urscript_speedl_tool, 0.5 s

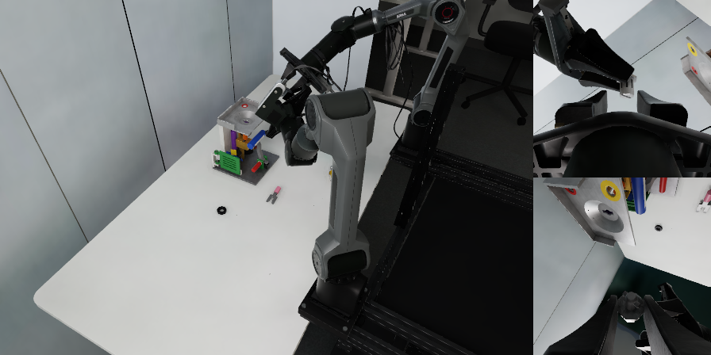R 48 568 948, -73 51 -46, 68 43 -60, 25. L 41 560 901, -15 -3 99, -58 81 -7, 34. Camera 851, 0 69 73, 100 0 0

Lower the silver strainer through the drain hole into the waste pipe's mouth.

speedl(in_tool([0.001, 0.001, 0.000, 0.00, 0.00, 0.00]), a=5) # right
rq_move(255) # right
speedl(in_tool([-0.001, 0.001, 0.029, 0.00, 0.00, 0.00]), a=5) # left
rq_move(169) # left
